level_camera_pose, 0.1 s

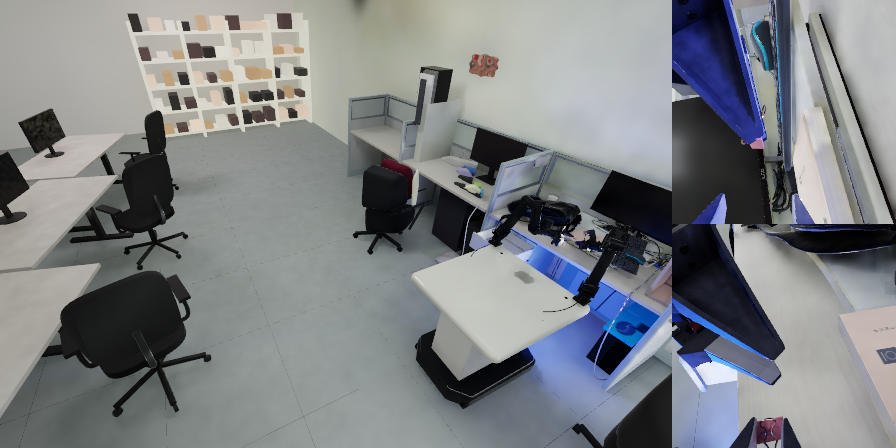R 1647 1297 1719, -28 39 88, 96 2 29, 15. L 1625 1296 1766, 91 10 -40, -6 99 13, 36. Camera 1719, 0 55 83, 100 0 0
R912824680472539588596502529015 L906824692591510460494599513036

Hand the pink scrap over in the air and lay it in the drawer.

R912824680472538588595502530000 L906824692591511460494599513035
